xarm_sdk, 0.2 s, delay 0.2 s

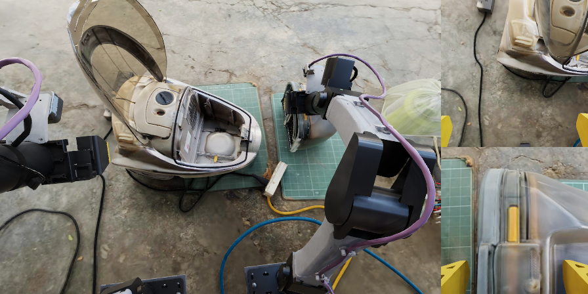R 471 -315 181, 54 -3 -84, -6 -100 0, 69. L 272 221 428, 44 -2 -90, -2 -100 2, 93. Camera 104 -21 823, 36 -4 -93, -11 -99 0
right.set_servo_cartesian([471.3, -315.2, 181.1, -179.9, -32.9, -3.3])
right.set_gripper_position(633)
left.set_servo_cartesian([272.0, 220.6, 428.0, 178.8, -26.3, -0.6])
left.set_gripper_position(850)

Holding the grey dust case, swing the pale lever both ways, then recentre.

right.set_servo_cartesian([466.6, -316.1, 173.2, -180.0, -31.9, -4.1])
right.set_gripper_position(272)
left.set_servo_cartesian([268.7, 210.3, 425.8, 177.0, -28.5, -2.5])
left.set_gripper_position(483)
